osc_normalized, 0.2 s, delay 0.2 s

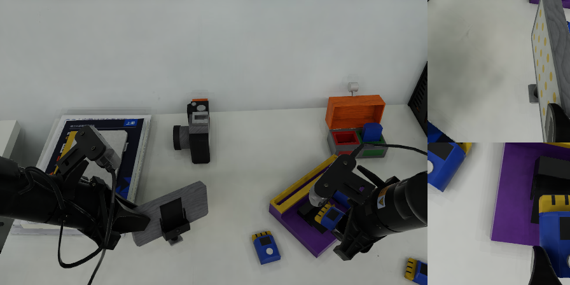R 295 -158 65, 35 19 -92, 71 -69 13, 33. L 275 158 134, 22 -64 -73, -80 -55 24, 14. Camera 6 29 581, 67 3 -74, 0 -100 -4

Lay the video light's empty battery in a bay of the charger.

[0.015, 0.012, -0.025, 0.010, 0.009, -0.015, 0.57, 0.000, 0.000, 0.000, 0.000, 0.000, 0.000, 1.00]
